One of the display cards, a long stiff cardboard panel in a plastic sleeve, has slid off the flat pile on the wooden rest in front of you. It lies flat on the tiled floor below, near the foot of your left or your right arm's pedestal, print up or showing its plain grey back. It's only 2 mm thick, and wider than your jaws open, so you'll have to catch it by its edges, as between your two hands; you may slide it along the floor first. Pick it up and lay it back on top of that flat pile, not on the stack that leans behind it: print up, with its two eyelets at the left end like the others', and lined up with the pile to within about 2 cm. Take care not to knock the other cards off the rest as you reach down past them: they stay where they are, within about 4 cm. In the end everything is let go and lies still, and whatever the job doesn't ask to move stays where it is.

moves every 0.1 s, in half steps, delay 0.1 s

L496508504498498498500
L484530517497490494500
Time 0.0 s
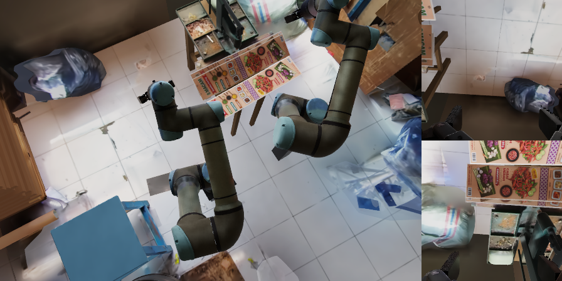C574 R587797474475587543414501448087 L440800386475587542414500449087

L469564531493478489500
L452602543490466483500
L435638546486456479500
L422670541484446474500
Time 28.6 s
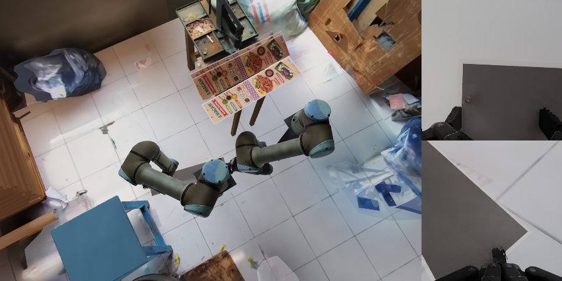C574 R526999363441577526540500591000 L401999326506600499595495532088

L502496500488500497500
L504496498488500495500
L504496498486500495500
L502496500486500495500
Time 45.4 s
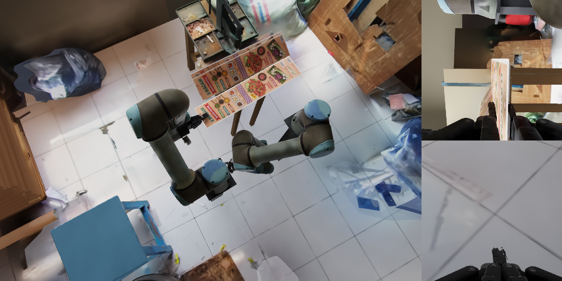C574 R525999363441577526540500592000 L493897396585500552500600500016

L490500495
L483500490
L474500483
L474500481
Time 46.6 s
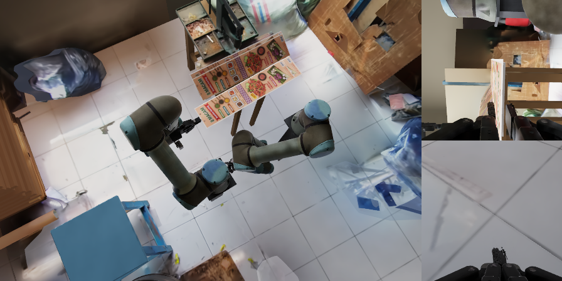C574 R525999363441577526540500592000 L483897390585500552500600500016

L500500500500500500484
L500500500500500500484
L508500505500500500485
L515500510
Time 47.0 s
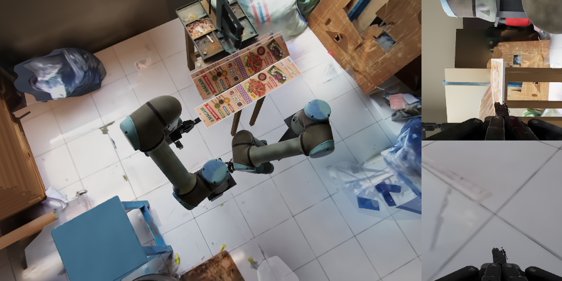C574 R525999363441577526540500592000 L483897390585500552500600500000

L523500512
L523498512
L525498514
L525498514
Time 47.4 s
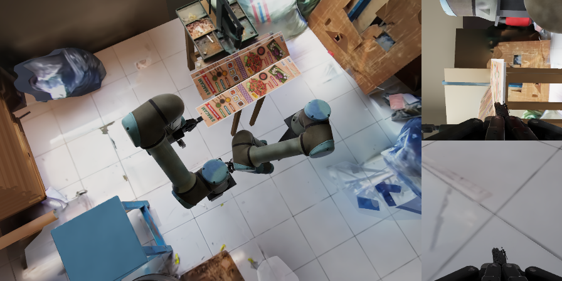C574 R525999363441577526540500592000 L487897393585500552500600499000

L525498514
L523498514
L521498514
L521500512
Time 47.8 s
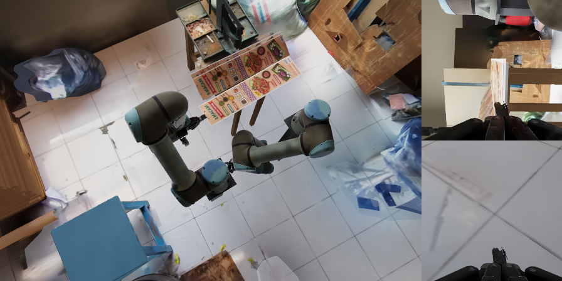C574 R525999363441577526540500592000 L491898395585500552500600499000

L517498510
L513498507
L508498505
L506498503
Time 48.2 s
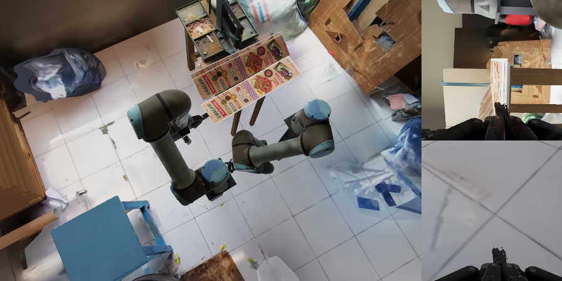C574 R525999363441577526540500592000 L494898397585501552500600499000

hold
hold
L494498495
L489496493
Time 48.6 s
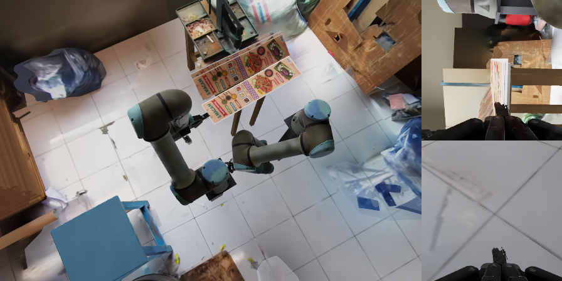C574 R525999363441577526540500592000 L494897397585501552500600499000

L483490488502504498500
L483484490502510500500
L485486492502510500500
R500500500500500500540 L489486493500512500519
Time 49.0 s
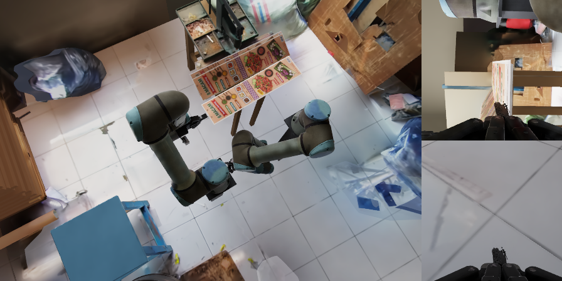C574 R525999363441577526540500592000 L491895395588500548500600500000

R500500500500500500540 L489488493500512500519
R500500500500500500540 L489486493500514500518
R500500500500500500540 L491488493500512500505
R500500500500500500540 L490488495500512500534
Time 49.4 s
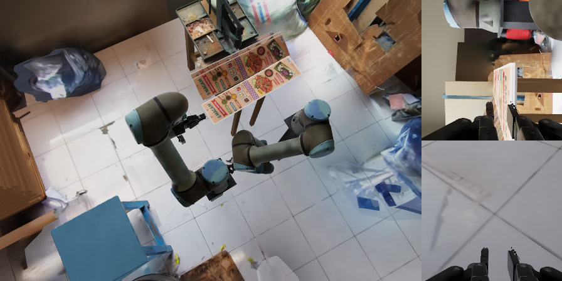C574 R525999363441577526540500592036 L490893394591500541500600500019

R500500500500500500540 L492488495500510500534
R500500500500500500539 L490490495500510500533
R500500500500500500527 L492490495500508500520
R500500500500500500515 L492492497502508500508
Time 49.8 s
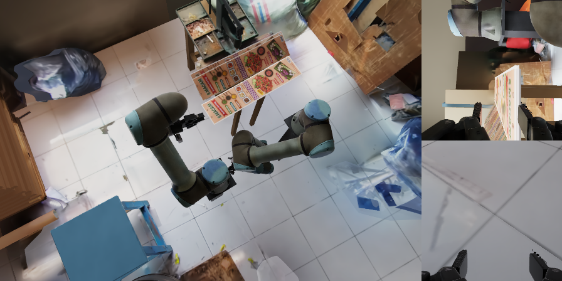C574 R525999363441577526540500592083 L488892393594500535500600499053

L494492497500508500500
L494494497502506500500
L496496498500504500534
L496496498500504500534
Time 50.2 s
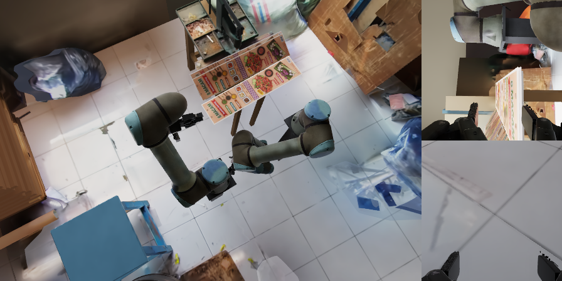C574 R525999363441577526540500592087 L487890392595500531500600500054

L496496498500506500533
L496496498500506500520
L496496498500504500508
L496496498
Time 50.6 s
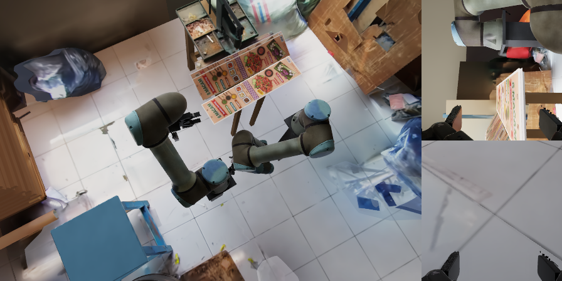C574 R525999363441577526540500592087 L487890392596500528500600500087

L496496498500504500500
L496496500
L496496500502506500500
L498496498
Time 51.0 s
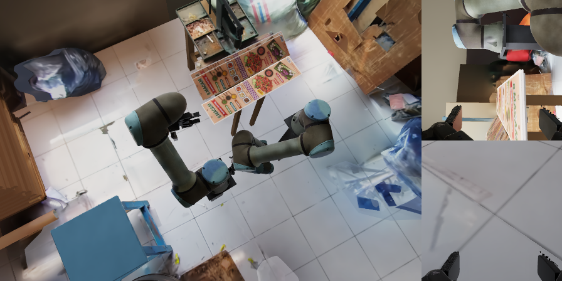C574 R525999363441577526540500592087 L486889391597500526500600500087

L496496498500506500500
L498496498
L496496498
hold
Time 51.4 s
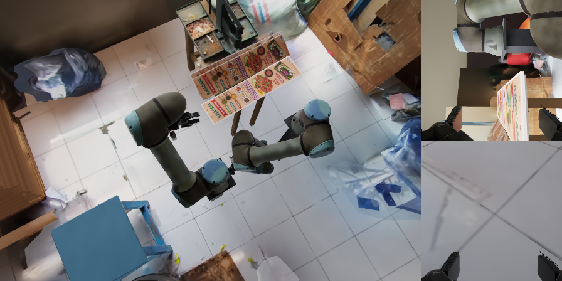C574 R525999363441577526540500592087 L486889391597500524500600500087

hold
hold
hold
hold
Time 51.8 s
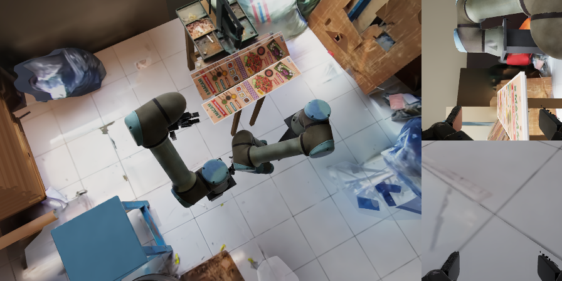C574 R525999363441577526540500592087 L485888391597500524500600500087

hold
hold
hold
hold
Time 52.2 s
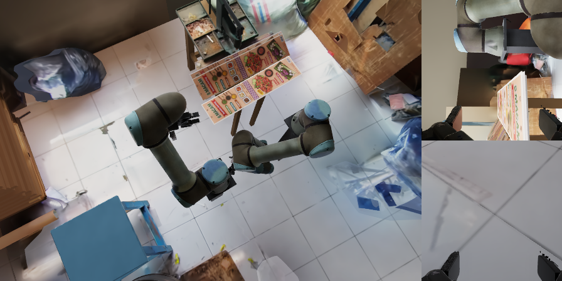C574 R525999363441577526540500592087 L485888391597500524500600500087

hold
hold
hold
hold
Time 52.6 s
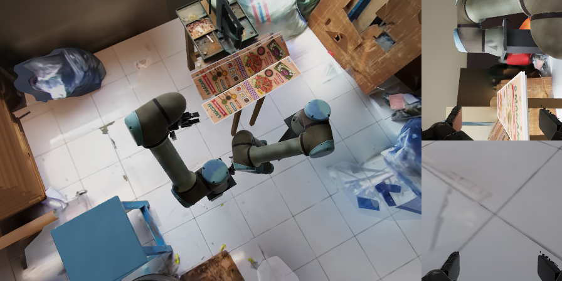C574 R525999363441577526540500592087 L485888391597500524500600500087

done
